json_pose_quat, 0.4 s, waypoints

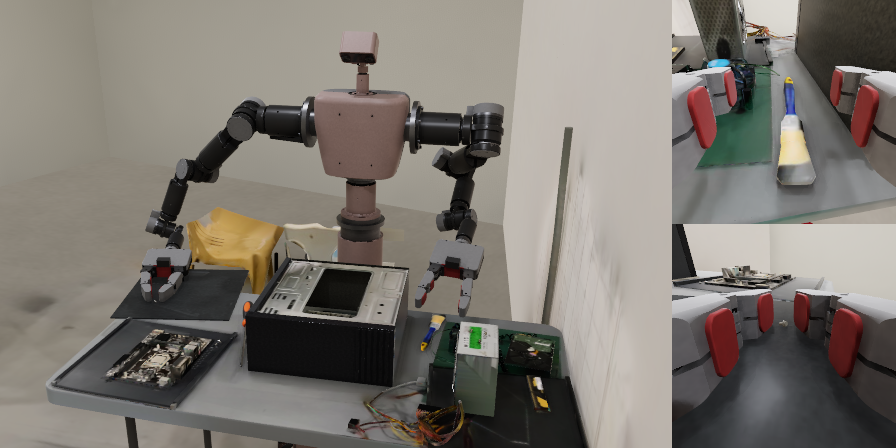R 463 -533 27, 96 28 -11, 28 -96 1, 27. L 412 313 72, 94 -13 -31, -14 -99 0, 106. Camera 2072 432 912, -91 -23 -34, -24 97 0
{"right": {"position": [0.463, -0.533, 0.027], "rotation": [0.091, -0.736, -0.107, -0.662], "gripper": 0.027}, "left": {"position": [0.412, 0.313, 0.072], "rotation": [0.041, 0.808, -0.054, 0.586], "gripper": 0.106}}

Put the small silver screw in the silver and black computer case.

{"right": {"position": [0.463, -0.533, 0.022], "rotation": [0.090, -0.735, -0.106, -0.663], "gripper": 0.029}}
